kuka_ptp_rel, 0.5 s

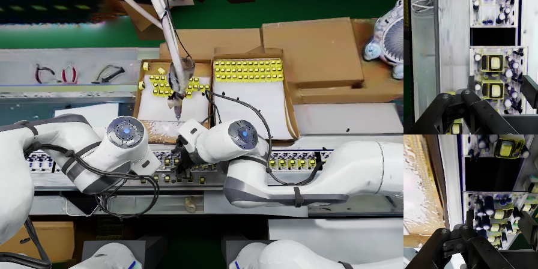R joints -74 77 70 -153 -92 142 -18, 329 41 19, 0 54 -84, -100 -1 -1, 58. L joints -38 -5 26 -164 38 152 42, 328 182 18, 0 26 -97, 100 2 1, 58. Camera 191 -54 762, 29 1 -96, 0 -100 -1

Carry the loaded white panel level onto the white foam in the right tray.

R: PTP_REL {A1 -8.34, A2 -0.66, A3 6.82, A4 -3.54, A5 8.60, A6 -3.57, A7 -6.34}
R: GRIP(17.7)
L: PTP_REL {A1 -2.83, A2 -5.73, A3 -2.64, A4 1.66, A5 -4.38, A6 -7.94, A7 -0.02}
L: GRIP(18.0)
